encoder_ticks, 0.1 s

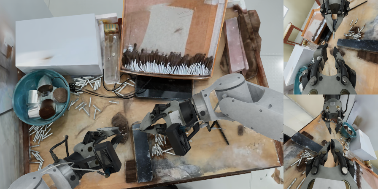R joints -31 -43 8 -96 -84 -36 -32, 310 25 114, -19 95 -26, 83 30 47, 2. L joints 104 -34 -67 -130 91 -13 -6, 302 94 107, 55 -73 -41, -80 -32 -50, 15. Camera 221 35 837, 24 -2 -97, -10 -99 0
1700,1554,2139,958,1090,1638,1681,2,3237,1664,1281,563,3084,1895,1983,15

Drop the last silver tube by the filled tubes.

1682,1635,2143,894,1111,1653,1715,0,3243,1670,1275,559,3080,1898,1984,16
